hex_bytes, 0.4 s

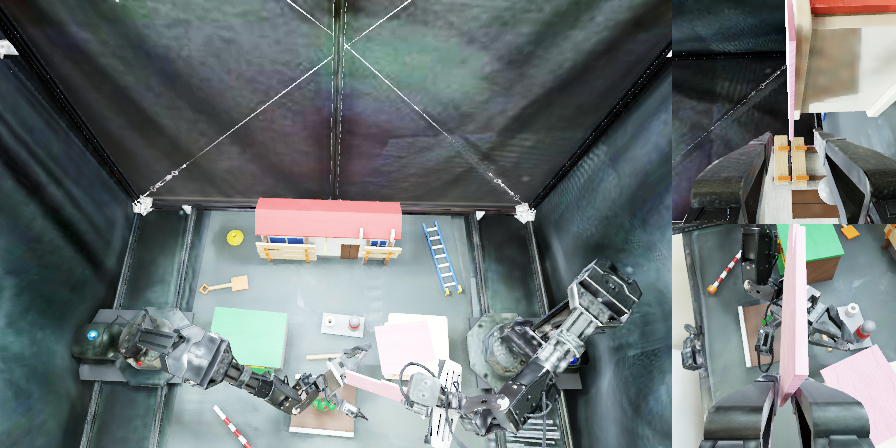R 155 934 70, -61 77 17, 29 1 96, 3. L 99 1126 204, 84 -1 54, 0 100 1, 32. Camera 1238, 2 90 43, 100 -2 0

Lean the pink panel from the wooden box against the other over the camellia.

800800800800800800FFF801802800800800800819
